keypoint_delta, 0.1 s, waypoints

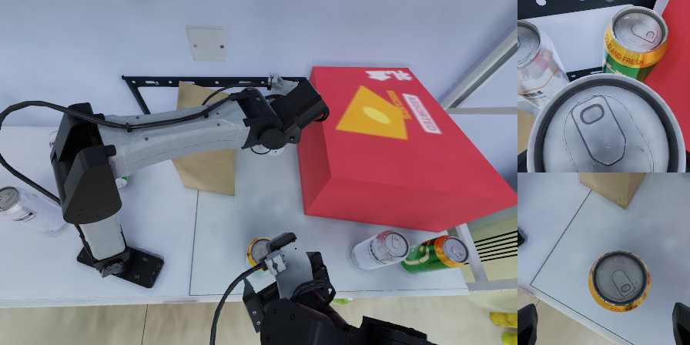R 50 477 50, -38 72 58, 87 6 49, 91. L 76 508 396, 14 70 70, 99 -4 -16, 67. Camera 693, 5 89 45, 100 -6 0

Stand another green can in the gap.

R507511497515518503527499501 L503550511432495523513485500
